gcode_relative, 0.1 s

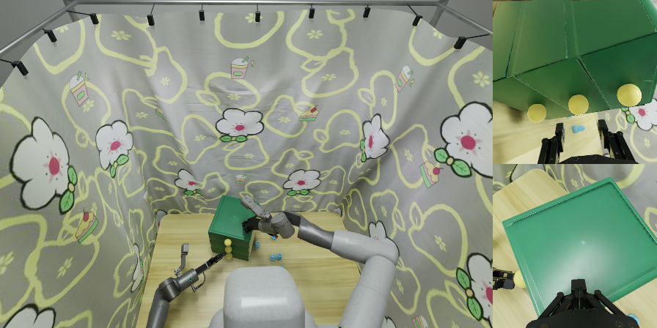R 485 28 258, 45 54 -71, 77 -64 0, 0. L 394 135 127, 61 -76 -21, -10 -33 94, 45. Camera -81 47 1257, 68 -3 -73, -3 -100 1

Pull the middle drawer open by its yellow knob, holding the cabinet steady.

T2 G91 G1 X0.0 Y0.0 Z0.0 A0.0 B0.0 C0.0 S46.4
